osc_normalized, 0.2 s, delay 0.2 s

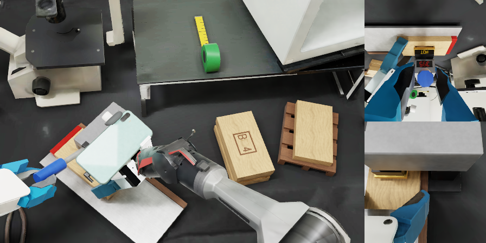R 389 59 47, 39 40 -83, 70 -71 -1, 94. L 354 187 159, 48 -47 -74, 71 70 1, 25. Camera 3 5 918, 50 -12 -85, -15 -99 6

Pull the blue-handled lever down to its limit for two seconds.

[-0.131, -0.104, 0.021, 0.011, -0.022, -0.013, -0.18, 0.032, -0.027, 0.059, -0.019, -0.025, -0.003, 0.34]
